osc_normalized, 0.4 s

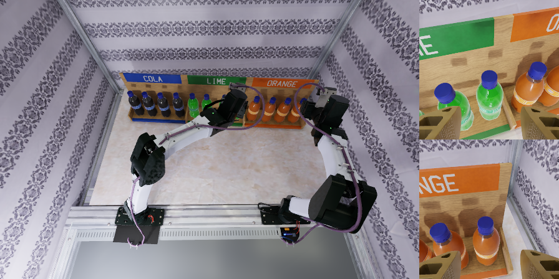R 407 -429 239, 89 -20 -41, -21 -98 1, 47. L 437 -111 234, 85 -32 -43, -35 -94 0, 47. Camera -104 1 848, 49 1 -87, 0 -100 -1

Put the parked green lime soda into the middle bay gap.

done
